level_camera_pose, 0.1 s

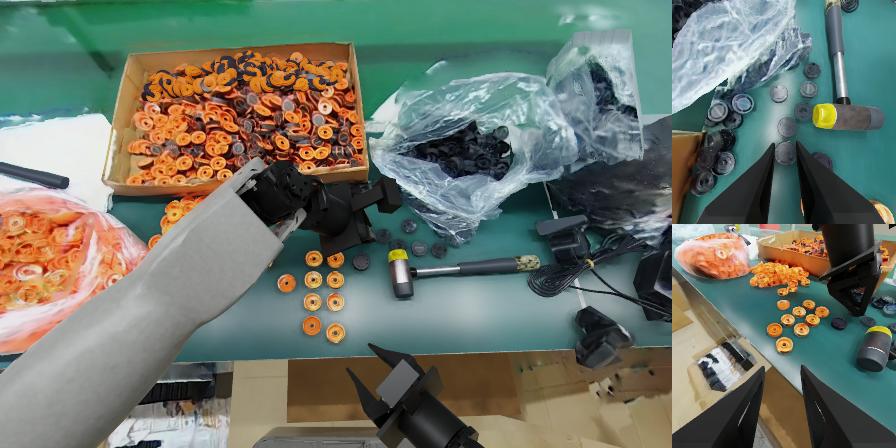R 41 508 12, -62 49 61, 71 1 71, 42. L 54 522 214, 61 79 8, 15 -2 -99, 25. Camera 547, 0 92 40, 100 0 0
R510627253438549561571501571042 L513631304561579508515498401025

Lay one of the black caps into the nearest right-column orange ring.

L510621299561579505508500400019
